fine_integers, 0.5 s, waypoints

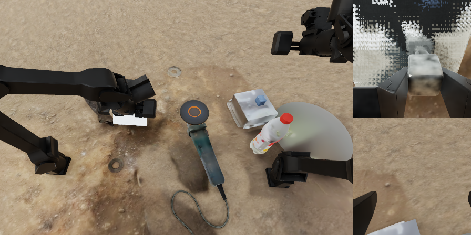R 345 -385 288, 76 1 -65, 0 -100 -1, 86. L 190 136 106, 42 1 -91, -1 -100 -2, 24. Camera -167 -40 659, 52 2 -85, 5 -100 0
34523,-38535,28763,-28440,-6,-13207,8600,19012,13593,10606,-30561,142,-6671,2418

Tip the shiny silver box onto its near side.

34522,-38552,28754,-28432,2,-13225,8600,18489,13694,10253,-30476,140,-7090,2134
